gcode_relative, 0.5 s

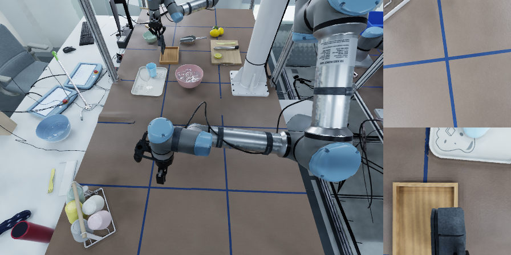R 679 -310 167, 0 0 -100, 100 4 0, 9. L 501 796 229, 5 0 -100, -13 -99 -1, 88. Camera 381 1118 1009, 2 -57 -82, -100 -3 0

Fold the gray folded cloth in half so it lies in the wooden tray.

T1 G91 G1 X-0.8 Y0.5 Z-4.6 A0.0 B0.0 C0.0 S0.0
